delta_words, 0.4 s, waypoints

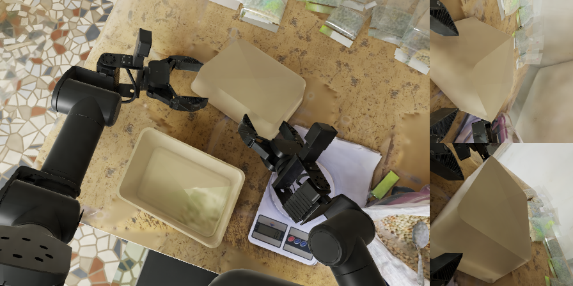R 113 794 268, -29 47 83, 87 50 2, 108. L -7 787 347, 96 28 1, 11 -32 -94, 108. Camera 845, 0 97 25, 100 0 0

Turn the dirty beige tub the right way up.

R left 16 up 52 away 1 tipnear 9 ccw 1 tipleft 9 L left 1 up 35 near 14 cw 1 tipright 1 close 1
